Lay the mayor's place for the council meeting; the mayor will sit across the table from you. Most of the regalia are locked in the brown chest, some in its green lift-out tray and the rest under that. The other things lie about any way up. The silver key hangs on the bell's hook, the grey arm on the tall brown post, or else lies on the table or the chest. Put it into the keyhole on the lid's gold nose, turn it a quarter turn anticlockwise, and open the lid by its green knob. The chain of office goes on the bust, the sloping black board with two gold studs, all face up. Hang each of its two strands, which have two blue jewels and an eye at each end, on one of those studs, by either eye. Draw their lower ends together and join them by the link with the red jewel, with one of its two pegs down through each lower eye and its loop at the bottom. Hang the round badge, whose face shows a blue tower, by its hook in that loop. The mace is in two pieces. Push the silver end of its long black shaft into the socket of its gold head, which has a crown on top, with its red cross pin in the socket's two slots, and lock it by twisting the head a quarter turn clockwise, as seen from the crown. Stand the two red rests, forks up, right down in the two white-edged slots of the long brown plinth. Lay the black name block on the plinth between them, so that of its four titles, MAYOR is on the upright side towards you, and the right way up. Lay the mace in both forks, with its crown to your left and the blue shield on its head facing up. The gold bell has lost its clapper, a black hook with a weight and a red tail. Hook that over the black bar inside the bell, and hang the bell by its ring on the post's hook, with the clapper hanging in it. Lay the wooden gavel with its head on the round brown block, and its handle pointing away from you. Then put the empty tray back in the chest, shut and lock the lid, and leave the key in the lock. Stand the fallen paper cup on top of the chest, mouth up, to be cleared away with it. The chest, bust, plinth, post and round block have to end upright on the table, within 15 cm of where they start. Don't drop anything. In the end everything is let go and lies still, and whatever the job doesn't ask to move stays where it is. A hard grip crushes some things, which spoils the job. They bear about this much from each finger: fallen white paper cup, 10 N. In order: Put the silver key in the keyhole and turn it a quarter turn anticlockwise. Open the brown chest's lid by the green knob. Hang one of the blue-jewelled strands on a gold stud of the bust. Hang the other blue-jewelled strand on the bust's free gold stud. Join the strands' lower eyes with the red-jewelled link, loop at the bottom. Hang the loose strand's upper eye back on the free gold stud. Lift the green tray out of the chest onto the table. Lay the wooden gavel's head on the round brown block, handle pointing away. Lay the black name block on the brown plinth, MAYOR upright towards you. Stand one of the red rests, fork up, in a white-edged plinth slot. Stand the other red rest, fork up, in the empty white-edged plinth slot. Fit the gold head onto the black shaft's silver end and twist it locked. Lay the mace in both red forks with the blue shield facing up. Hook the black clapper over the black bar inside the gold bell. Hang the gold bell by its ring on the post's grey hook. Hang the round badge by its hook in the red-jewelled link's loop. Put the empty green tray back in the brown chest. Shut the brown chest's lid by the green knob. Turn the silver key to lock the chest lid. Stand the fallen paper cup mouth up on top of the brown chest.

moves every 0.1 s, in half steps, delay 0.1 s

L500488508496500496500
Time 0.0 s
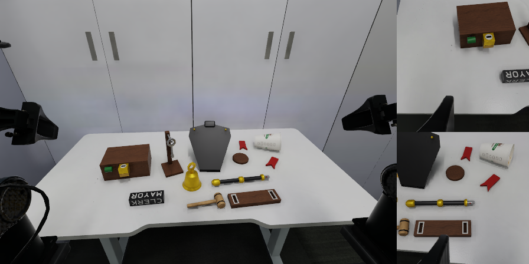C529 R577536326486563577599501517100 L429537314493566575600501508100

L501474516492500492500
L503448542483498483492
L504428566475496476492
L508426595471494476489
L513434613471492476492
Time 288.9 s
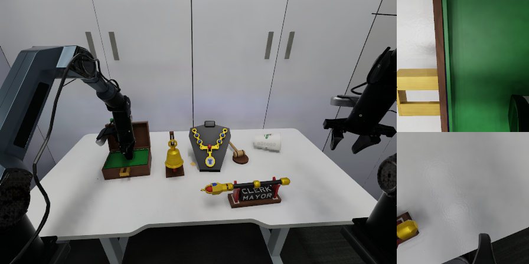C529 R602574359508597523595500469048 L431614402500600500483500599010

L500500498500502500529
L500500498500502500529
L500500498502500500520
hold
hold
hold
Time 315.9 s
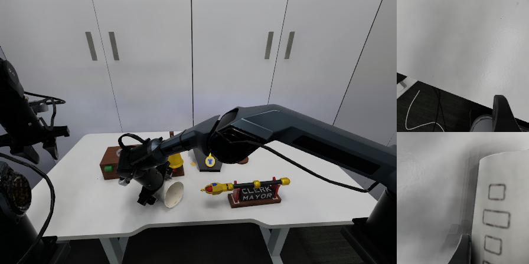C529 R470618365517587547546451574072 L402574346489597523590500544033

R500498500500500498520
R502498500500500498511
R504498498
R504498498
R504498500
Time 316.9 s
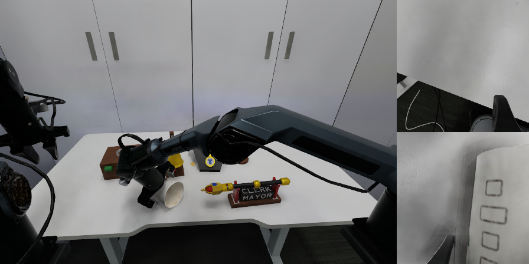C529 R471618364518586547546450574091 L402574346489597523590500544033

R513384485498504504500 L518498501506498498505
R536362506496508504500 L538498500510498495505
R555352523494510504500 L584494501529492486517
R566352534494512504500 L620490501543486477515
R568354536494510506500 L638492508550478465526
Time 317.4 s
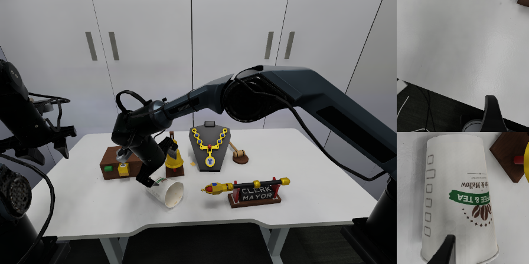C529 R476593363519588544550453573091 L411573346492594532589493544048

R566356534494510508500 L635494514549474457520
R556354539495506516500 L621500523535472456519
R547352545497504522500 L608506529523472457511
R545354553500504526500 L597516528512472465513
R545356557502504528500 L591526523504474472509
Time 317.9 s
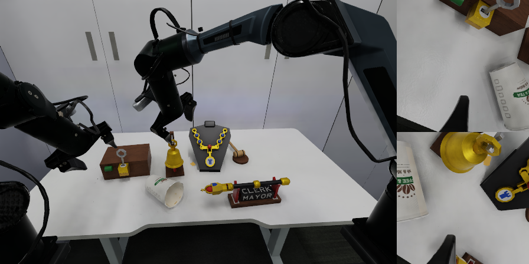C529 R487562373512591540559461571091 L438573349510582556575456550082

R553364559504506528500 L581538513495474482512
R558366564508506531500 L576544507493474490508
R572370564510510529500 L572550506496474500506
R584376565510514529500 L570558504498472506500
R605392558509518525500 L566568506503470516500
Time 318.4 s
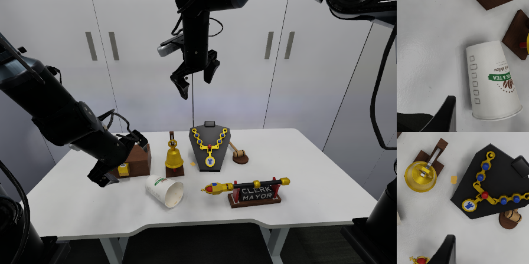C529 R500536386498590543570471565091 L456582350509583555562452562098

R619408551507522522500 L564578508507468522500
R634434534501526516500 L559584514513466523500
R645456521497528512500 L557588517519466523500
R650478501493530510500 L559596526525460518500
R653490487489532509500 L562600532529458514500
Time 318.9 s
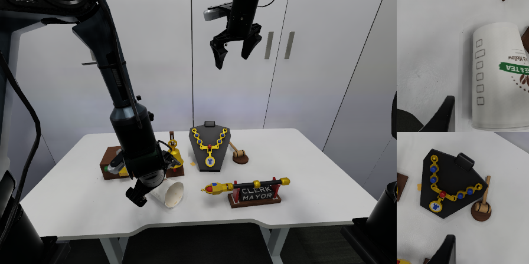C529 R528520395496590544585480549091 L470600353484579559555457572098

R650502471490534507500 L539568522522470507500
R649510459488534507500 L513532509512484505500
R640522442486534507500 L498510502506494502500
R634532432486534507500 L496506500
R621546417482536505500 L496506498
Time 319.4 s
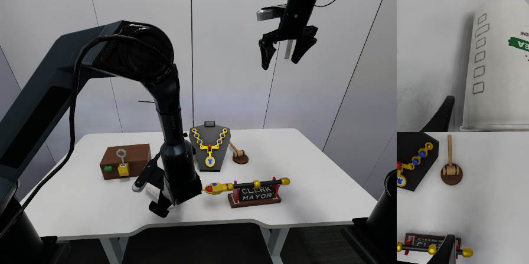C529 R560522387503594535596487526091 L476610357472571564545451574098

R612556411480536505500 L498504498
R598570406478534507500
R588580401478534507500
R579598425491534510500
R577612451505536510500
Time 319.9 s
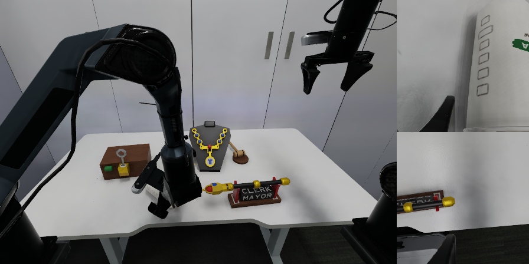C529 R584537366507598516600493501091 L476610356471571565545451574098

R572626474516536507500
R567634486520534505500
R560638496520532503500
R558642501520530501500
R538596506514518501500
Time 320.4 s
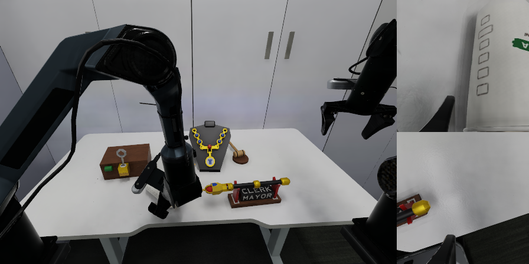C529 R598565358507598519597499474091 L476610356471571565545451574098

R519544509510508499500
R509510511508502498500
R504504508
R502504504
R502504502
